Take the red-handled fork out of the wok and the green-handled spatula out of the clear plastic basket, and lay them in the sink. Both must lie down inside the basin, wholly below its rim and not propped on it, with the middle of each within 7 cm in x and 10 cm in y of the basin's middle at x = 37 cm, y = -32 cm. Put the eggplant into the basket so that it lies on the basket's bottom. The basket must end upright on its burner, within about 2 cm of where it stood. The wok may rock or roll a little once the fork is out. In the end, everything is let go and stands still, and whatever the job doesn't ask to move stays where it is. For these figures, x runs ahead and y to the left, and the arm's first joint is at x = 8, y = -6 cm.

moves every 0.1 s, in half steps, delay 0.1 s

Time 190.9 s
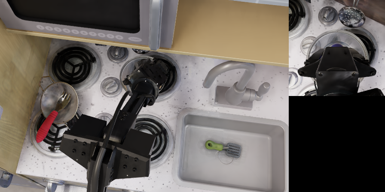C568 R496693343482589541407498463045

hold
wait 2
R501468498507500498500
R501436498511500498500
R490422492523500496500
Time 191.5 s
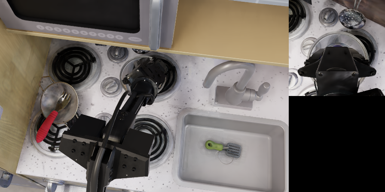C568 R496690343483589543407500463045

R479422481531500497500
R459452467518502498500
R444472463506502500500
R431486462496506505500
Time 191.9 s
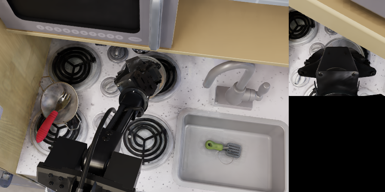C568 R492679339485582555407508464045

R429492462491512507500
R457492477497506503500
R457494477492512505500
R450498468483524511500
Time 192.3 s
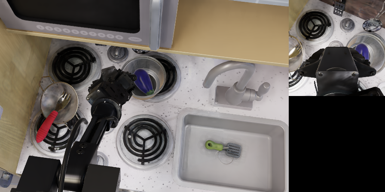C568 R481678333486585552404501473045

R438498465482524514500
R438498467482524514500
R440500466480524514500
R440502462478524513500
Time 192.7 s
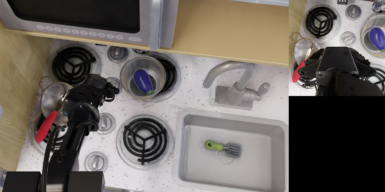C568 R471679327489590543401490495045

R442502462478524513500
R442500462478524513500
R444504463478526513500
R444508463477524515500
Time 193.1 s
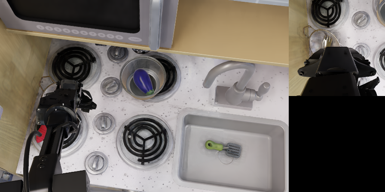C568 R460680320487594531404481519045

R453512467480522514500
R462514470481520510500
R469514475484518509500
R481512482490510505500
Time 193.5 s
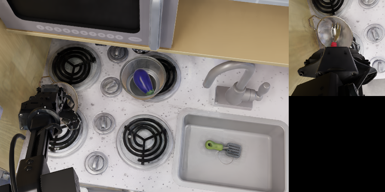C568 R452682316483596523410476536045

R485512483490506503500
R487512484490510505500
R487512484490510505500
R489512485490508505500
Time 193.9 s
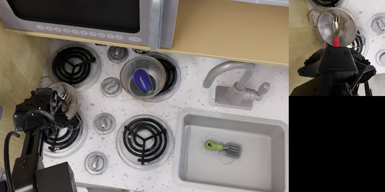C568 R448684314482596520413475543045

R489512485490508505500
R489512485490508505500
R489510485490508505500
R492508486493506502500
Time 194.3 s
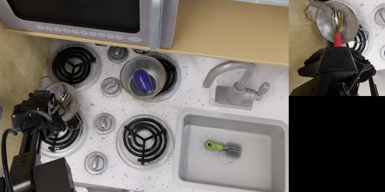C568 R446686312480596517416474548045

R497504490
R498502493
R500502494
R500502496
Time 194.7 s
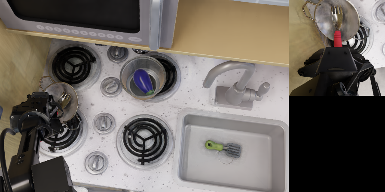C568 R445686311479597515417475550045

R500502494
R501502496
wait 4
R497516503
R491534507
R490542509
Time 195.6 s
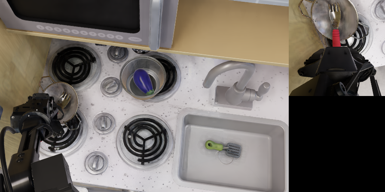C568 R445689310480597513418476552045

R489542511
R492536510
R491526512
R494512510502500501460
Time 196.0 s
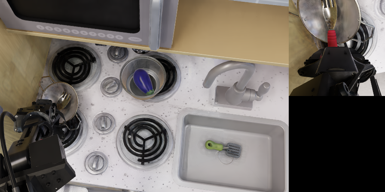C568 R444697310480598510418478552045

R495504507502498501460
R497498507504498501469
R498498506502500501479
R500498504502500501479
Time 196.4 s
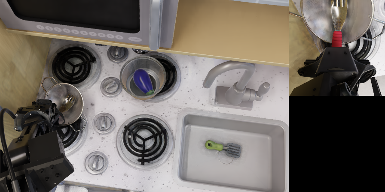C568 R444698311480597510417478552022

R500500504504500500479
R506474500
R514450497
R518430505
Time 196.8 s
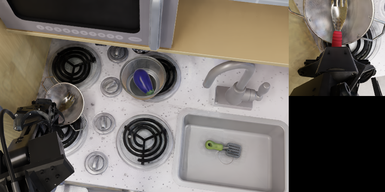C568 R444696311480597512418476552022

R519420512
R534426513
R544436508
R531460508
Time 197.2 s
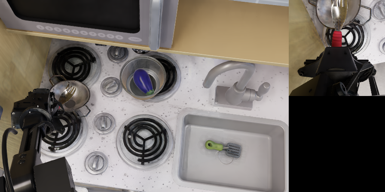C568 R447683311479597510417477551022

R515482506
R506494502
R506494502
R504494501
R506496500
R504496501
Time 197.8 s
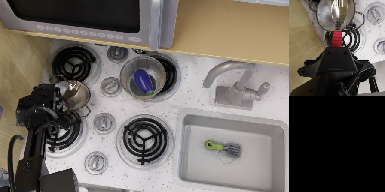C568 R450680311479597511418476552022

R504498501
hold
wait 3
R523500496498508499490
R550500492496518499490
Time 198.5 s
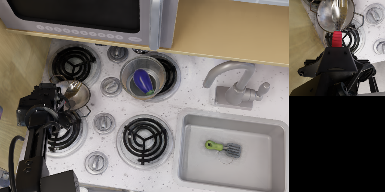C568 R450680312479597512418476552022

R569500488496524499490
R576502487494528498490
R549504491496518499490
R547502490498518499490
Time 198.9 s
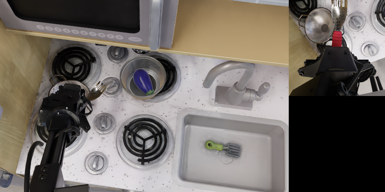C568 R462679311482597514426477563022

R561502487496524500490
R547502490496518500490
R549502491496518499490
R559504486496522499490
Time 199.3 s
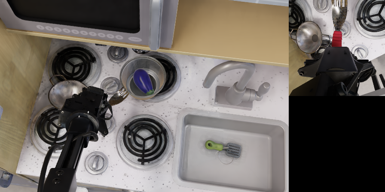C568 R472679310484598514434479572022

R545504490498518499490
R549502489496518499490
R561502487496522499490
R545502490498518499490
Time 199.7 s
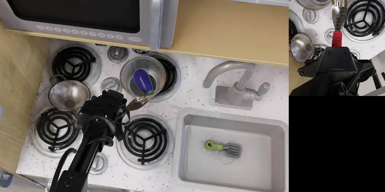C568 R482679308487598514444481580022

R547506490496518499490
R559508486494522500490
R545506490496518500490
R547510488496520499490
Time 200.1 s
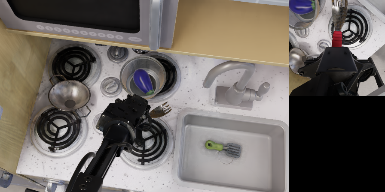C568 R492679306490598514454483587022

R560516485494524500490
R543514489496518500490
R547514490496520500490
R558518488496524500490
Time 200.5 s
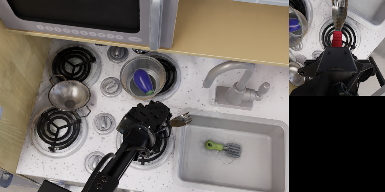C568 R501681303492599513465485592022

R545516490496518500490
R546518488496518499490
R558522488496524499490
R544518491496518500490
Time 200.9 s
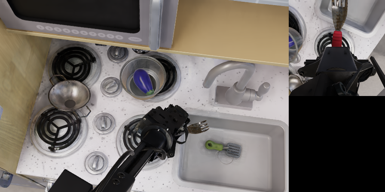C568 R511683301494599512476487596022

R545522490496520500490
R558528488496524499490
R542522491498518499490
R543524489498520499490
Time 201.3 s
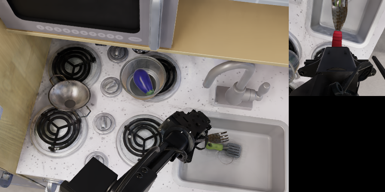C568 R520686299496599509489490599022

R557530492496524499490
R542524493496516499490
R537534488498514499490
R547546490498520499490
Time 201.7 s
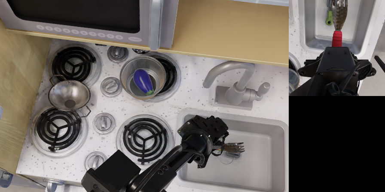C568 R529690298498600508500492600022

R547564490498520499490
R537574488496516499490
R518578492497510501490
R508574497
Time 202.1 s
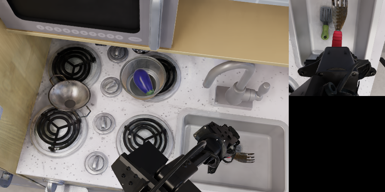C568 R536701296500600507511493599022

R501552496
R501544498
R501542503
R500540500
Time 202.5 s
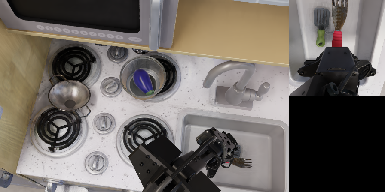C568 R537711296500600506511494599022

R498534499
R500524500
R500520500
R500520500
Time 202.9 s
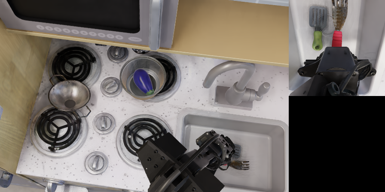C568 R537716295499600506511494599022

R500522500
R500522500
R500522500
R500518500
